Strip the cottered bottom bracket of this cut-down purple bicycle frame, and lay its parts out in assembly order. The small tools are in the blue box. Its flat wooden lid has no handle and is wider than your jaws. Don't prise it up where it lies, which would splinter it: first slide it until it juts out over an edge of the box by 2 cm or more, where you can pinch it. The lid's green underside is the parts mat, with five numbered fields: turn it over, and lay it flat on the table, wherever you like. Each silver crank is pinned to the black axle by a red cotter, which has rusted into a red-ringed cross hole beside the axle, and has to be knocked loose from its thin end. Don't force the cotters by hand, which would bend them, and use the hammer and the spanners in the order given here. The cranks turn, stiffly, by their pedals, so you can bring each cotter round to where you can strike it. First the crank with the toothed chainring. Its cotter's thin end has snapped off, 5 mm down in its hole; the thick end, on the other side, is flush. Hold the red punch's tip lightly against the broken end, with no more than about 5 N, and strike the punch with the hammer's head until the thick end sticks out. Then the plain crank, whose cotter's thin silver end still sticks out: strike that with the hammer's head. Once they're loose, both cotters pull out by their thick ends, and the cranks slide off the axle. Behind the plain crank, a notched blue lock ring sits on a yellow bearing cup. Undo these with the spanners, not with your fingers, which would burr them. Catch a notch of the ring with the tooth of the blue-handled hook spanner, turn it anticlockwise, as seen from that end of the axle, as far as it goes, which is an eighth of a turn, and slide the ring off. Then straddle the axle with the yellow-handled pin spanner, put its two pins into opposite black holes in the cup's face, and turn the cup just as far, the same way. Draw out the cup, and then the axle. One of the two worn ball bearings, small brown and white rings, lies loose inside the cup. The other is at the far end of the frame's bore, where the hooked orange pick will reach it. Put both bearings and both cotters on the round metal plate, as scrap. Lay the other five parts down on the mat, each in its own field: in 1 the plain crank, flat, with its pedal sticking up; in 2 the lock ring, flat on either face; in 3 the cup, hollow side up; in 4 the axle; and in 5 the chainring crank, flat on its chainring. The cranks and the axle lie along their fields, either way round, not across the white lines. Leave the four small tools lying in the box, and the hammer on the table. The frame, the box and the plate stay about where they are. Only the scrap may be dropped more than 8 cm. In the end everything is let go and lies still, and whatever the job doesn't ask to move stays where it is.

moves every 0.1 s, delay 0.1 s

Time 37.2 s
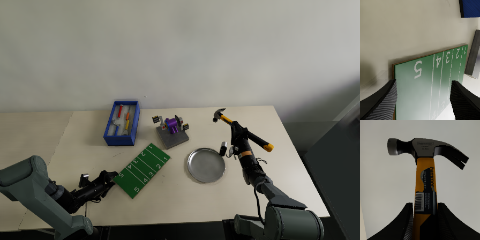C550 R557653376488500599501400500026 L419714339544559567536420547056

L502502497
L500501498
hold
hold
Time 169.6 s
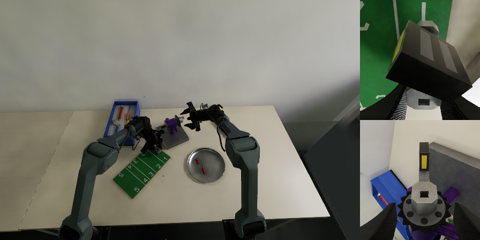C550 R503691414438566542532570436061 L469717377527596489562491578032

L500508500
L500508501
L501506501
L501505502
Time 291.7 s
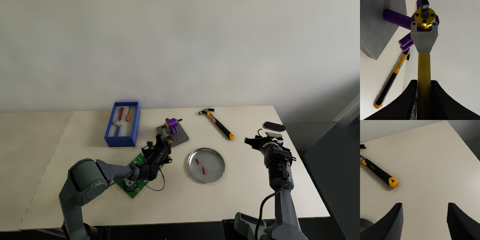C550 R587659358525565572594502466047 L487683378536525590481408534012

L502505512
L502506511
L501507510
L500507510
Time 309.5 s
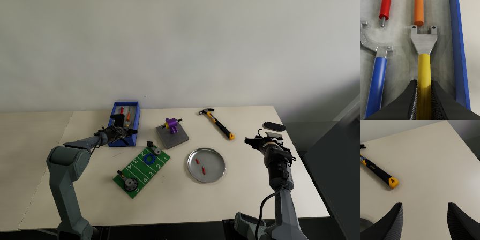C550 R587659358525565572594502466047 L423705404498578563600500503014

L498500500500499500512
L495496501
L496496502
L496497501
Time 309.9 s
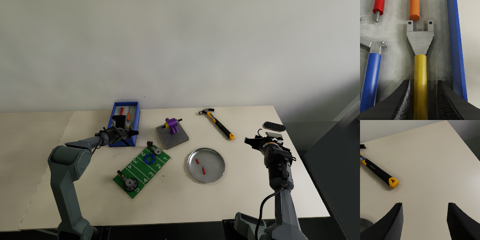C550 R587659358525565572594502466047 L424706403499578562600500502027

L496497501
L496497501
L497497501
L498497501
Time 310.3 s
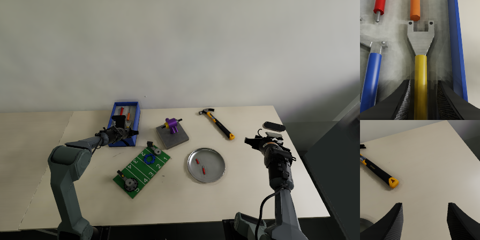C550 R587659358525565572594502466047 L424706403498578563600500503027

L499498501
L499498501
L499498501
L499498500
L499498500
L499498501
L499498501
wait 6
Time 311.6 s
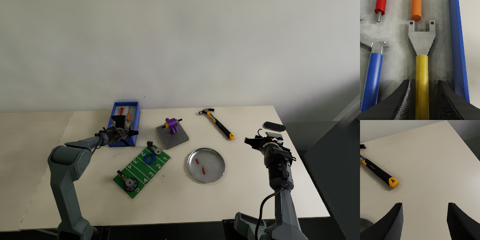C550 R587659358525565572594502466047 L423706403498578562600500503027

hold
L497486499500500500522
L494473499501500500522
L498459493501501500511
L508447489503502499500
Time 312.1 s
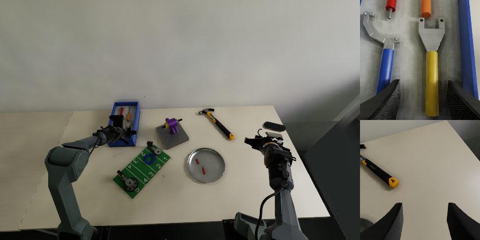C550 R587659358525565572594502466047 L420704401496580560600501505049

L512457492508509500500
L514474496513515501500
L520488501516520501500
L525490506518522500500
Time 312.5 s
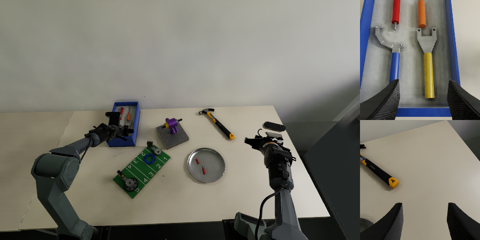C550 R587659358525565572594502466047 L422694397500577563600502498050

L532488509518524498500
L538487510517525497500
L544488510515526494500
L548492508512527493500
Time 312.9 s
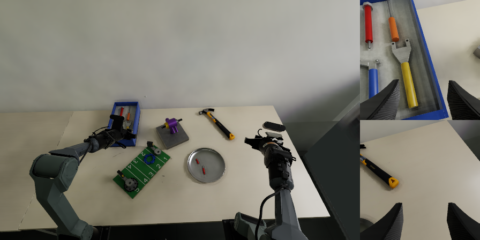C550 R587659358525565572594502466047 L430693399519565574596504472050

L550497505510527493500
L551498503509527492500
L551495504509527491500
L552492504509527490500
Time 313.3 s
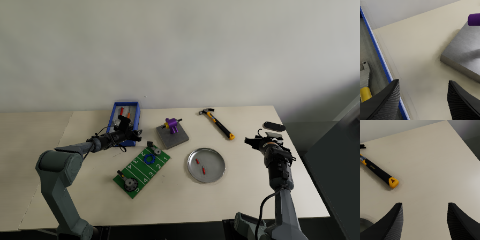C550 R587659358525565572594502466047 L442695400539559571587502451050

L551490503508527490500
L550490501508526491500
L537491500506519493500
L533492499505518493500
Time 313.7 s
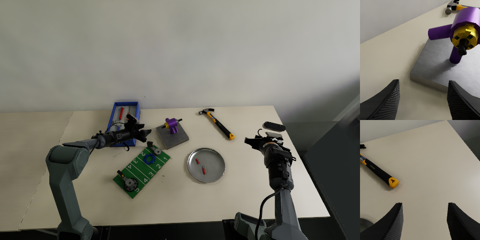C550 R587659358525565572594502466047 L455695401560551562572499431050

L532492499505518493500
L533492499505519493500
L525493497504514495500
L522493497503512495500
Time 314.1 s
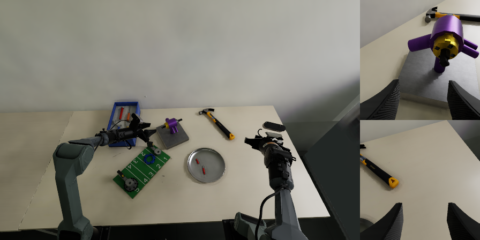C550 R587659358525565572594502466047 L462695402571545554561499421050

L521493497503511496500
L521492497503512495500
L520493497503511496500
L519493497503511496500
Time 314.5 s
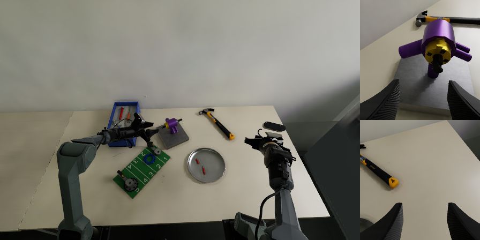C550 R587659358525565572594502466047 L466695403577542548553499416050

L519493497503511496500
L519493496503511496500
L517493495502509496500
L514493495501507497500
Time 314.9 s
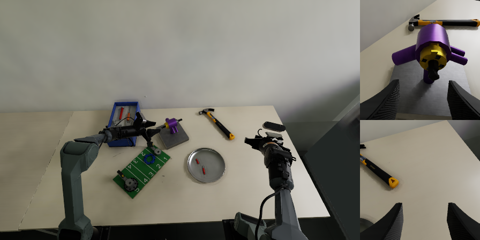C550 R587659358525565572594502466047 L468695403580540544549500413050

L512494494501505497500
L511494495501505497500
L511494495501505497500
L511494495501505497500
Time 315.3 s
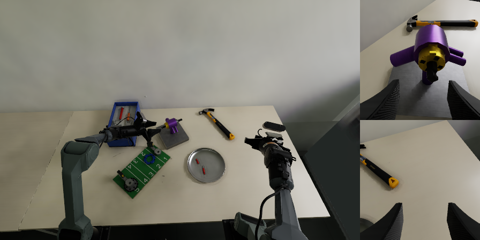C550 R587659358525565572594502466047 L469695403581540543547499412050

L510494495501504498500
L507496497501503499500
L504499498
hold
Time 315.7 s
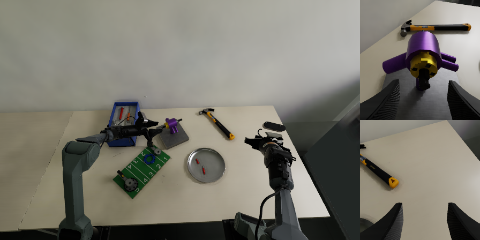C550 R587659358525565572594502466047 L472694402583538541544500410050

hold
hold
L507503504500499500506
L512505506499499499506
L514506507
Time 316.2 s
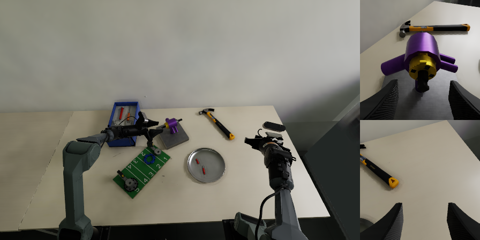C550 R587659358525565572594502466047 L473694402584537540543500410054

L512506508
L508505509500497500500
L506504510500497500500
L504503509500497501500
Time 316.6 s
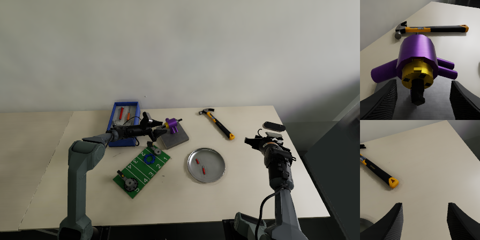C550 R587659358525565572594502466047 L478696404585537539542499409055

L504502508500497501500
L504503508499497501500
L503503507
L502503506
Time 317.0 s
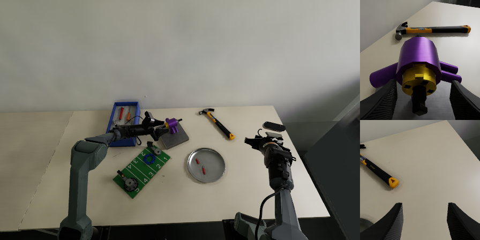C550 R587659358525565572594502466047 L480697405584537539543499409055

L501503506
L500503505
L499502504
L498502504
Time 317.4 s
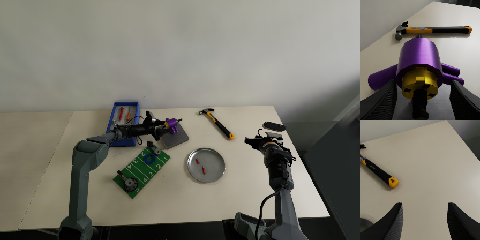C550 R587659358525565572594502466047 L481697406584537539543498410055

L498501504
L498501504
L498501503
L499501502
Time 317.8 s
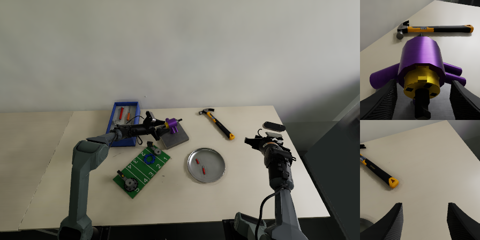C550 R587659358525565572594502466047 L481697406584538540544499410055

hold
hold
hold
L500499500501500499460
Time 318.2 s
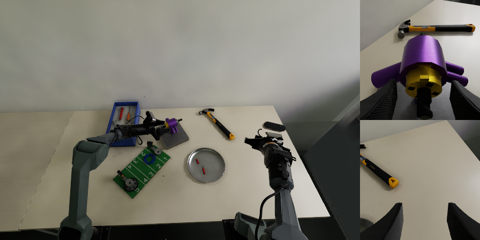C550 R587659358525565572594502466047 L480698406583538540544499410055

L500500500500500499460
L500500500500500500460
L500500500500500500466
L500500500500500500466
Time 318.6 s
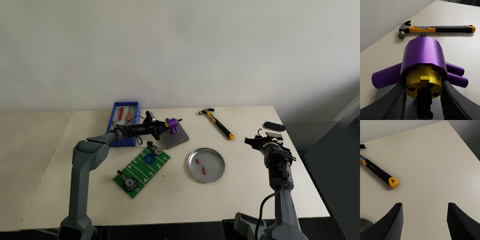C550 R587659358525565572594502466047 L480697407583538541545499410035

L500500500501500500466
hold
hold
hold
hold
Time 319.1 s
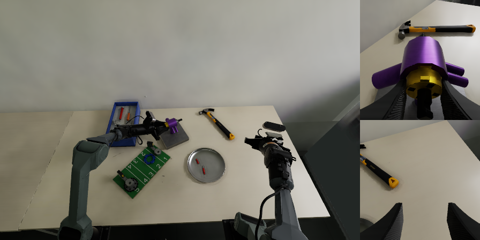C550 R587659358525565572594502466047 L480697407583538541544499410035

L499499500499500501490
L499498499499500503490
L496498499499500503490
L494499499499500504490
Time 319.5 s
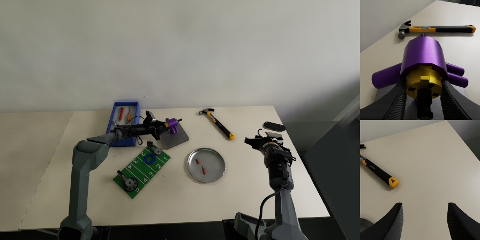C550 R587659358525565572594502466047 L480697407583538541545498411035

L492499498500500503490
L489499497
L488499496501500501490
L489498496
